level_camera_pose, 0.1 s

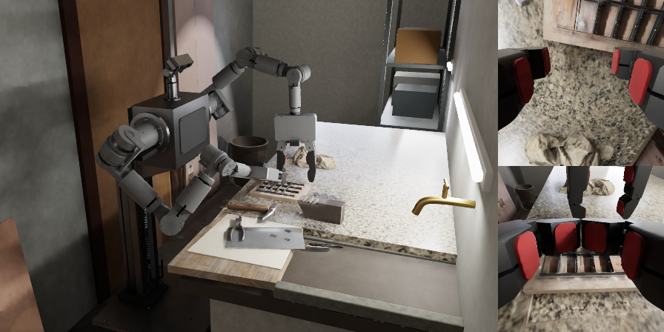R 107 728 1859, 41 40 82, 90 -5 -43, 1. L 212 763 1945, 6 100 -1, -96 6 27, 106. Camera 798, 0 34 94, 100 0 0
R527682715541540582590495457001 L553691736506600499404506527106

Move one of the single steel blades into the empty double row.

R530682713542542581590495456000 L553692737505600500404505527106
